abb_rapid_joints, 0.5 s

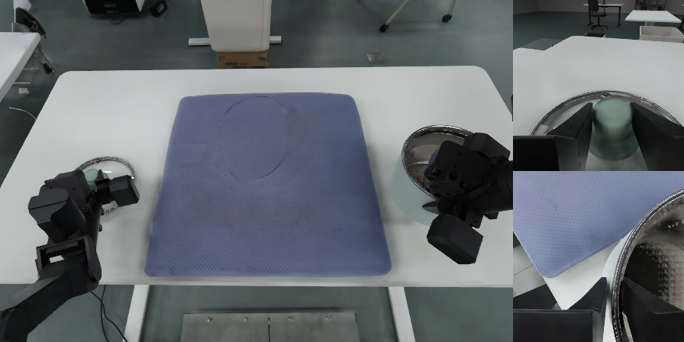R joints -8 95 104 -83 -19 -66, 343 -241 148, 30 29 -91, 85 -51 12, 10. L joints 17 98 43 41 0 0, 458 386 44, 93 28 -24, 29 -96 0, 27. Camera 88 17 612, 56 3 -83, 2 -100 -3
T_ROB_R: MoveAbsJ [-7.7,95.2,104.2,-83.1,-19.0,-65.9], vmax, fine, tool0;
T_ROB_R: g_MoveTo 10.1;
T_ROB_L: MoveAbsJ [16.7,97.9,42.6,41.1,-0.1,0.2], vmax, fine, tool0;
T_ROB_L: g_MoveTo 27.0;

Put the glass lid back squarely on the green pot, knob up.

T_ROB_R: MoveAbsJ [-13.1,93.8,87.1,-70.5,-21.4,-76.6], vmax, fine, tool0;
T_ROB_R: g_MoveTo 0.0;
T_ROB_L: MoveAbsJ [16.7,89.8,49.9,25.9,-0.1,0.2], vmax, fine, tool0;
T_ROB_L: g_MoveTo 0.0;
